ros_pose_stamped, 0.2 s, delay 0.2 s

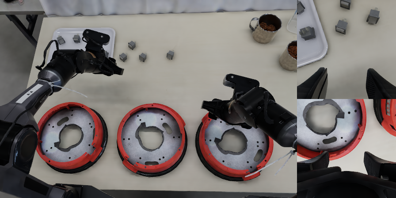R 248 -162 150, 23 3 -97, 23 97 8, 65. L 417 209 141, 49 -15 -86, -33 -94 -2, 45. Camera 0 1 853, 38 8 -92, 6 -100 -7
right_pose: {position: {x: 0.2484, y: -0.1616, z: 0.1497}, orientation: {x: 0.118, y: 0.986, z: 0.028, w: 0.113}}
right_gripper: {position: 0.0652}
left_pose: {position: {x: 0.4167, y: 0.2093, z: 0.1407}, orientation: {x: 0.950, y: -0.167, z: 0.262, w: 0.034}}
left_gripper: {position: 0.0449}

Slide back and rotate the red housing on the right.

right_pose: {position: {x: 0.2293, y: -0.1140, z: 0.1377}, orientation: {x: 0.114, y: 0.992, z: -0.007, w: 0.060}}
right_gripper: {position: 0.0650}
left_pose: {position: {x: 0.4505, y: 0.1720, z: 0.1206}, orientation: {x: 0.945, y: -0.214, z: 0.241, w: 0.051}}
left_gripper: {position: 0.0438}
